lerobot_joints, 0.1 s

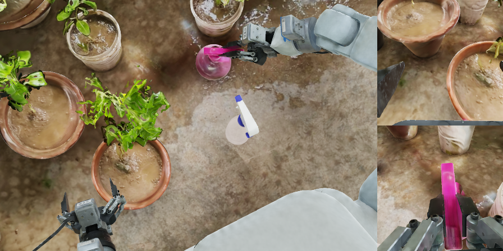R joints -36 28 -36 81 41 6 -31, 448 -211 190, 39 69 -62, 87 -49 1, 13. L joints 115 -72 -29 -122 -11 13 -2, 299 209 233, 81 -13 -58, -16 -99 0, 101. Camera 124 46 1460, 16 -8 -98, -46 -89 0
{"right_j1.pos": -35.8, "right_j2.pos": 28.2, "right_j3.pos": -35.6, "right_j4.pos": 81.4, "right_j5.pos": 41.0, "right_j6.pos": 6.2, "right_j7.pos": -30.9, "right_grip.pos": 13, "left_j1.pos": 115.1, "left_j2.pos": -72.3, "left_j3.pos": -29.0, "left_j4.pos": -122.2, "left_j5.pos": -11.4, "left_j6.pos": 13.2, "left_j7.pos": -2.4, "left_grip.pos": 100}

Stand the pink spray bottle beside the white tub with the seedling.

{"right_j1.pos": -44.6, "right_j2.pos": 22.9, "right_j3.pos": -32.6, "right_j4.pos": 89.3, "right_j5.pos": 46.0, "right_j6.pos": 5.3, "right_j7.pos": -18.4, "right_grip.pos": 1, "left_j1.pos": 115.1, "left_j2.pos": -72.3, "left_j3.pos": -29.0, "left_j4.pos": -122.2, "left_j5.pos": -11.4, "left_j6.pos": 13.2, "left_j7.pos": -2.4, "left_grip.pos": 100}
